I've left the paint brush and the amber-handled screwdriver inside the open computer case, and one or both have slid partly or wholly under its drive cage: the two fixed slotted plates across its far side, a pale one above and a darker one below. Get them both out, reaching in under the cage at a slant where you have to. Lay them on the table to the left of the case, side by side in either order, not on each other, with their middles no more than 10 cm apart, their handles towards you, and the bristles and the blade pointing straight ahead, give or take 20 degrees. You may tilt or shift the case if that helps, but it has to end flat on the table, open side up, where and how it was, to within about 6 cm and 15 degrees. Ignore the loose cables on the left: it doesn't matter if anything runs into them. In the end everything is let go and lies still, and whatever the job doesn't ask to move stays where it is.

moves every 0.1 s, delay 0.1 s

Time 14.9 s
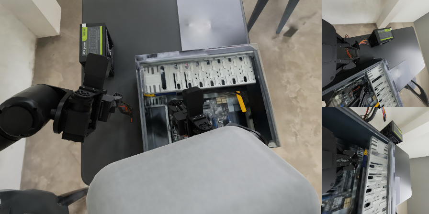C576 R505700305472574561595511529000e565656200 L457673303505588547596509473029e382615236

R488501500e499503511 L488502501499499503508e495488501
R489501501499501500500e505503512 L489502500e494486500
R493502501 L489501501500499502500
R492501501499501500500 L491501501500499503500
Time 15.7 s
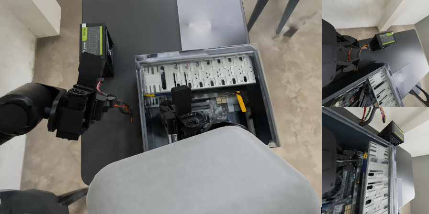C576 R499701305475576560596511526000e563657204 L450674303500589546596513475037e380611236

R494500502 L494501501500500502500
R495501501 L494501500
R495501501499501500500e507501511 L494501500499500501500
R495500500e510501513 L494500501
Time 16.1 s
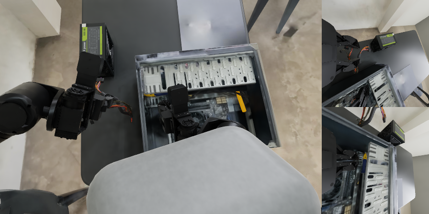C576 R497701305476577559596512525000e564658207 L448674303499589545596514474037e379609236

R496501501 L494500502500499501500
R495501500 L494500501
R495501500499501499500 L494500501500499502500e498492502
R495500501e507501513 L494500500e498491503
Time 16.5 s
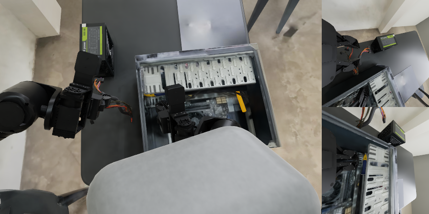C576 R495701305477578559596511524000e566658211 L446674304497589545596516475037e379608236

R494500501e513500516 L495500500
R499502501 L497500500
R498500500
hold
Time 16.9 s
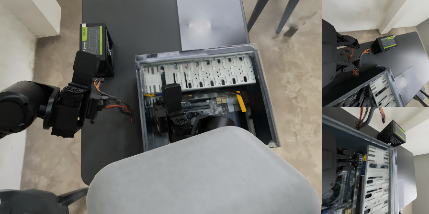C576 R494701305477578559597511524000e568658214 L445674304496589545596516476037e378606236

Re504500504
Re504500504
hold
hold
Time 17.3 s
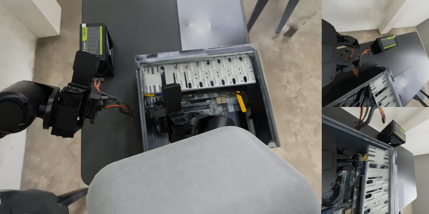C576 R494701305477578559597510524000e569658215 L445674304496589545596516476037e378606236

hold
R499504505501500501500
R498507510502501501500
R498509511503501500500
R496509510503500501500e514498514
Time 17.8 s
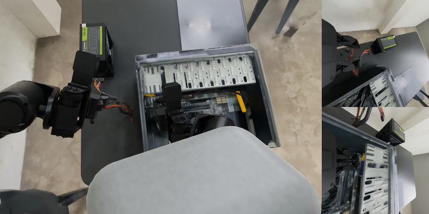C576 R493703309477576561597511523000e570658216 L445674304496589545596516476037e378606236

R497510510e516498516
R500508509502499500500
R498506509
R499508510502500501500
